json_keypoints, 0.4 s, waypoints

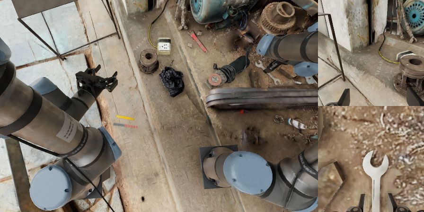R 454 -635 71, 0 0 -100, 58 -82 0, 35. L 450 174 158, 83 -42 -37, -45 -89 0, 81. Camera 78 -3 909, 24 -5 -97, -7 -100 4
{"right": {"points": [453.8, -634.9, 191.2, 438.0, -612.8, 71.1, 470.1, -658.0, 71.3]}, "left": {"points": [350.4, 223.5, 202.6, 427.1, 128.4, 157.6, 472.5, 218.7, 157.8]}}

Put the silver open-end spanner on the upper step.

{"right": {"points": [453.7, -635.6, 182.5, 447.5, -628.0, 62.5, 459.2, -644.3, 62.6]}, "left": {"points": [350.1, 224.3, 202.3, 426.3, 128.6, 158.2, 472.1, 217.7, 157.8]}}
